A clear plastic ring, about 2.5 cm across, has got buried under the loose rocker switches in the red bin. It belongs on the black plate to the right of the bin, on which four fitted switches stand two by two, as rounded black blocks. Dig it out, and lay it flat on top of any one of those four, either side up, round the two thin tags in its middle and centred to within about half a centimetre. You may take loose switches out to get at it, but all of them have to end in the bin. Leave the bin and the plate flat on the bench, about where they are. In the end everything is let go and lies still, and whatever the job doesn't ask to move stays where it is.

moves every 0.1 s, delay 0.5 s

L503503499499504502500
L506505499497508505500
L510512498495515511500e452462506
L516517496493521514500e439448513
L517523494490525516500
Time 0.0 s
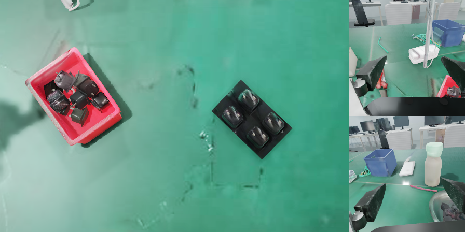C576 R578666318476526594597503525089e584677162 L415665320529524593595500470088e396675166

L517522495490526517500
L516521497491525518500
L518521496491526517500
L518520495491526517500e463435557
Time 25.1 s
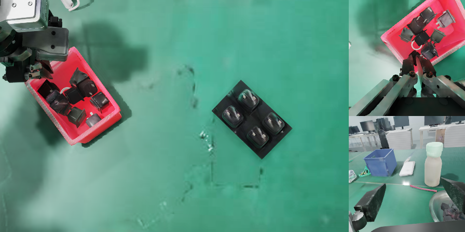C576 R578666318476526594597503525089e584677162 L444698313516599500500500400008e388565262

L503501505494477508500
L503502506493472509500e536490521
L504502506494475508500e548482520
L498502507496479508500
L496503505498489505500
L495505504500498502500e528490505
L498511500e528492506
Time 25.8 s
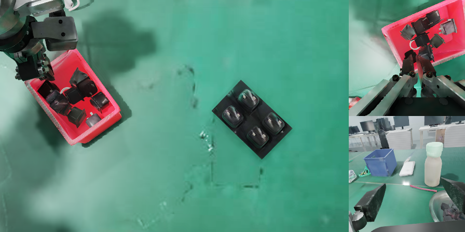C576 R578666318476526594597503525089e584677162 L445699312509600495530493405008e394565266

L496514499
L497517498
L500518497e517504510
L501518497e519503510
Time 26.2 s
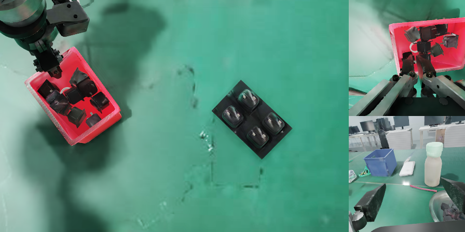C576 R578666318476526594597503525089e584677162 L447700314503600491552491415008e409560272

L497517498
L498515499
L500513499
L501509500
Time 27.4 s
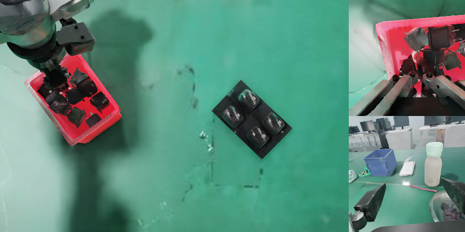C576 R578666318476526594597503525089e584677162 L446715312502600491552491415008e419563279

hold
hold
hold
L501500500500500500491
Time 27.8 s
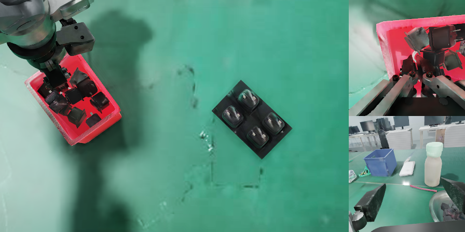C576 R578666318476526594597503525089e584677162 L446715312502600491552491415008e420563279

L500500500500500500491
hold
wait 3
L499500502501500501498
L499500504503500502498
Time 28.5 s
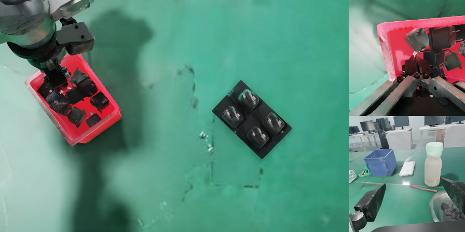C576 R578666318476526594597503525089e584677162 L446715312502600491552491415003e421563279

L498499505505500504498
L499499503506501505498
L499498504509502506498
L499498504512502507498
L500498502511501507498
L501498499509501507498e500499499
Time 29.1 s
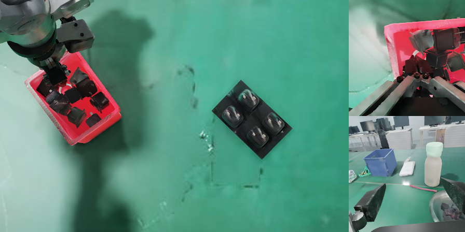C576 R578666318476526594597503525089e584677162 L445715314500600494553495415003e421562279

L501499498505501504498e495501500
L503501495
L501501497
L501501498
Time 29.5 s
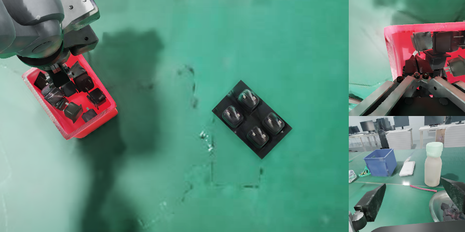C576 R578666318476526594597503525089e584677162 L444714318491599510552513415003e425559277

L501501498
L501501498
L501501498
hold
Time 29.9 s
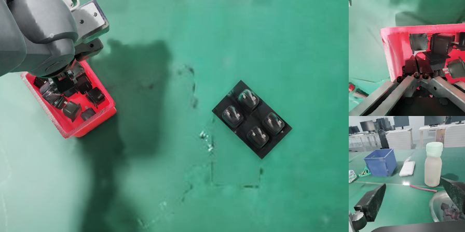C576 R578666318476526594597503525089e584677162 L444714318486598517550521416003e425559277

hold
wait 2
L499498500
L498496501
L497495503
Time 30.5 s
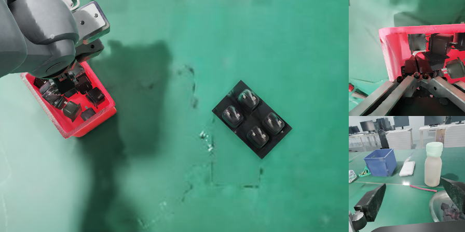C576 R578666318476526594597503525089e584677162 L444714318486598516550521416003e425559277

L496495505
L496492505e493497495
L496488505e493495493
L499487505
L499487504
L500492502
L500496501
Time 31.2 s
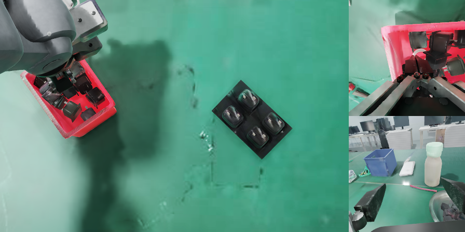C576 R578666318476526594597503525089e584677162 L443712318487598516550520416003e424558276

hold
hold
hold
L500492500500501500498
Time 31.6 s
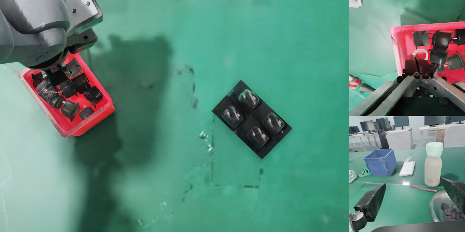C576 R578666318476526594597503525089e584677162 L442708319486598516550521416003e422556274

L500485500500502500498
L504473500499505500498
L509464499499508499498
L534473496498517499498
L555487490496525499498e526491497
L567497485495528499498e530498505
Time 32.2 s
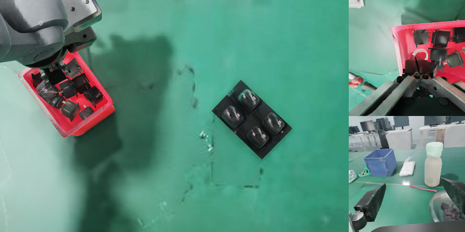C576 R578666318476526594597503525089e584677162 L442706319487598516549521415003e422554272

L565498487496528499498
L565502487495531498498
L563504488494533498498e515514518
L562506488494533498498e510521523
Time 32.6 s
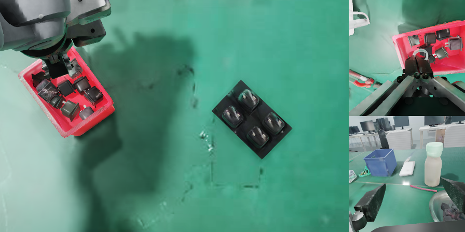C576 R578666318476526594597503525089e584677162 L451695317490598515532517407003e424548266

L565506488494533497498
L564507488494534498498
L563507489494534498498e501547539
L559512489495522497498e496557541
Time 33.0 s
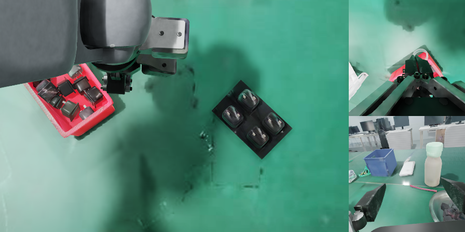C576 R578666318476526594597503525089e584677162 L476695310497599510488509401003e435549269

L554516489496512496498
L536514491498505498498
L524510494
L512505497
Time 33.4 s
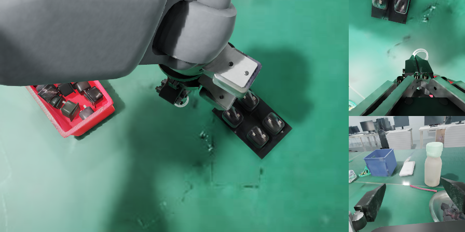C576 R578666318476526594597503525089e584677162 L500697305500600502441501419003e441560279

L505502498
hold
hold
hold
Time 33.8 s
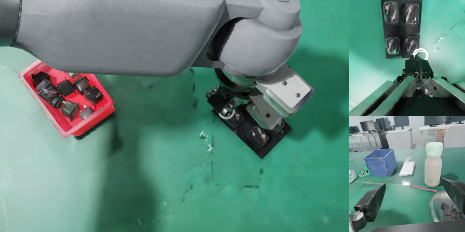C576 R578666318476526594597503525089e584677162 L516703301502600498428500430003e440579292

L502502503
L503505505
L502506503
L501505500
L501505500
L501507501
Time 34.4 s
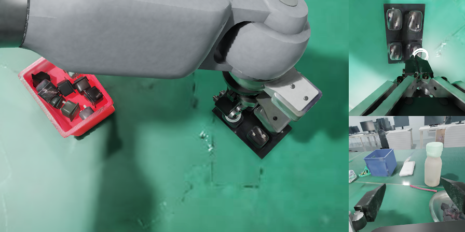C576 R578666318476526594597503525089e584677162 L519704300502600497428500430003e440584294

L501505501
L501505501
L501507501
L501506500
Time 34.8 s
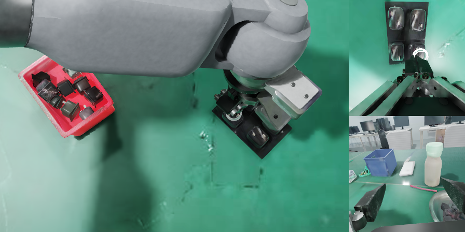C576 R578666318476526594597503525089e584677162 L519706301502600497429500430003e440587295

L501502500
hold
hold
hold
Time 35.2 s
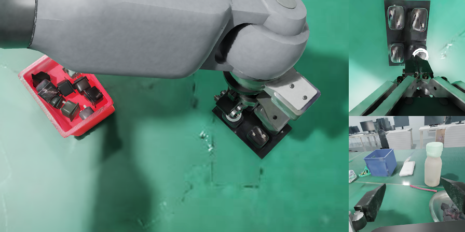C576 R578666318476526594597503525089e584677162 L519708301502600497429500430003e440589295

hold
hold
hold
L500500500500500500514
L500500500500500500507
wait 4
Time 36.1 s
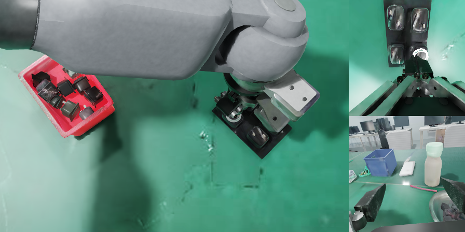C576 R578666318476526594597503525089e584677162 L519709301502600497429500430003e441590296

L500496500
L500491500
L499480500
L498473500
L499466501500500500513
L499462500500501500513
L500475500500501499510
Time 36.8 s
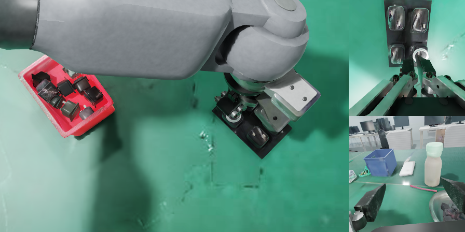C576 R578666318476526594597503525089e584677162 L519708301502600498429500430008e440589295

L500491499e495499499
L498500497
L498501498
L498500499
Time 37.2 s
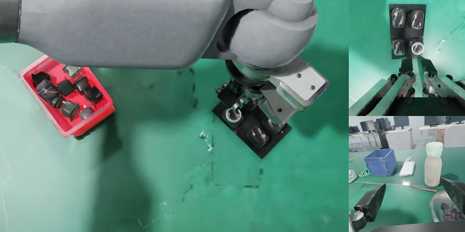C576 R578666318476526594597503525089e584677162 L519697302502600497429500430014e439583293

L498500498
L499500498
hold
hold
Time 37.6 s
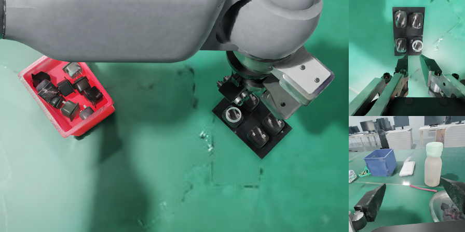C576 R578666318476526594597503525089e584677162 L520692302503600498428501430021e437581292

hold
L490500502
L480500503499501500500
L459501506498504499500
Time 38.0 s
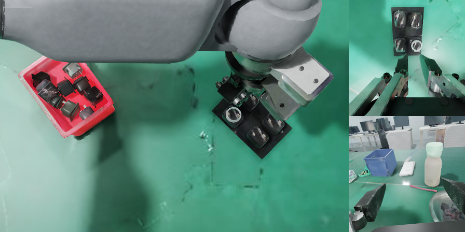C576 R578666318476526594597503525089e584677162 L519693302503600497428500430021e436581292

L443502507498505498500
L434502508498504498500
L436502506497505498500
L436504506497505499500
L437506507497505499500
L443510506498502499500
